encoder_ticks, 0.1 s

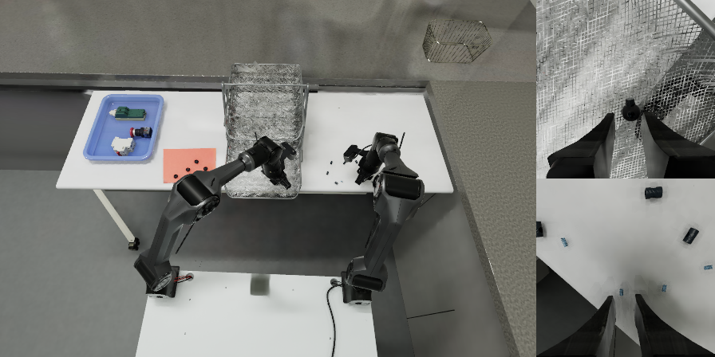R joints -11 116 -78 2 56 -64, 375 -365 29, 1 1 -100, 79 -62 0, 17. L joints -44 127 -103 -2 63 6, 339 -42 59, 9 -11 -99, -75 -66 0, 26. Camera -161 -27 978, 48 1 -88, 3 -100 0
1927,3362,1166,2067,2687,1320,17,1548,3489,872,2022,2763,2112,26

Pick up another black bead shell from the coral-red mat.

1927,3362,1165,2067,2687,1320,16,1549,3483,872,2022,2766,2111,28
